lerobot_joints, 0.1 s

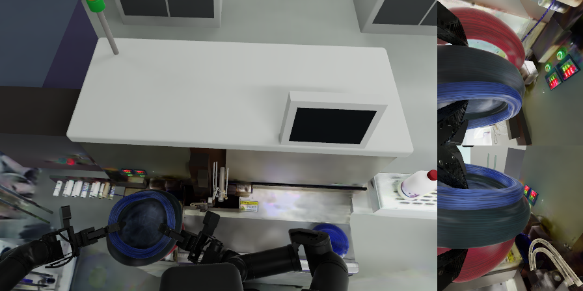R joints -48 -27 105 -113 -116 -38 -27, 345 157 194, 52 69 -51, -5 -57 -82, 88. L joints -18 87 -57 -95 113 25 -34, 353 314 191, 41 -75 -52, -3 -58 82, 85. Camera 75 -40 1342, 47 -1 -88, -2 -100 -1
{"right_j1.pos": -47.5, "right_j2.pos": -27.3, "right_j3.pos": 105.3, "right_j4.pos": -113.3, "right_j5.pos": -115.7, "right_j6.pos": -37.8, "right_j7.pos": -27.2, "right_grip.pos": 93, "left_j1.pos": -18.0, "left_j2.pos": 86.8, "left_j3.pos": -57.4, "left_j4.pos": -94.6, "left_j5.pos": 112.9, "left_j6.pos": 25.1, "left_j7.pos": -33.9, "left_grip.pos": 90}

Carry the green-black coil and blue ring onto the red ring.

{"right_j1.pos": -47.5, "right_j2.pos": -26.3, "right_j3.pos": 105.3, "right_j4.pos": -112.3, "right_j5.pos": -115.9, "right_j6.pos": -37.5, "right_j7.pos": -26.9, "right_grip.pos": 50, "left_j1.pos": -18.3, "left_j2.pos": 86.0, "left_j3.pos": -57.2, "left_j4.pos": -93.0, "left_j5.pos": 112.5, "left_j6.pos": 26.1, "left_j7.pos": -34.6, "left_grip.pos": 47}
